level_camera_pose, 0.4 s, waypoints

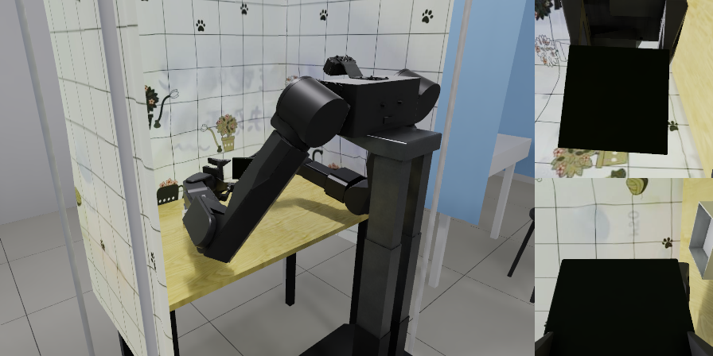R -62 433 1288, -89 -3 -45, -2 100 -2, 69. L -135 438 1231, 57 0 82, 2 100 -1, 99. Camera 598, 0 34 94, 100 0 0
R485608572411497455498600498069 L466609558557500582502600499099

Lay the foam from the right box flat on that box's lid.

R487609575410500456500600500065 L468609562558500581500600500099
